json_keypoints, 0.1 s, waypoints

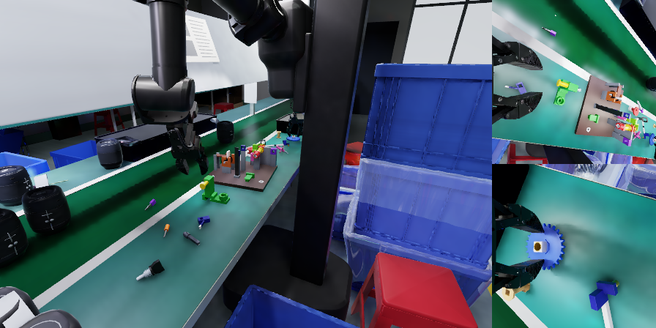R 100 -679 37, 11 -21 -97, 88 47 0, 51. L 145 421 193, 24 -52 -82, -91 -42 0, 44. Camera -341 1039 533, 40 -83 -38, -90 -43 0
{"right": {"points": [86.4, -653.6, 153.5, 68.2, -695.6, 37.0, 131.4, -662.3, 37.0]}, "left": {"points": [116.1, 482.8, 291.1, 116.1, 407.3, 192.5, 173.9, 434.0, 192.6]}}

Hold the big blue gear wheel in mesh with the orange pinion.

{"right": {"points": [87.8, -654.7, 146.9, 69.0, -697.2, 30.5, 133.4, -663.5, 30.4]}, "left": {"points": [116.0, 482.2, 290.8, 115.5, 406.3, 192.3, 174.7, 433.7, 192.5]}}
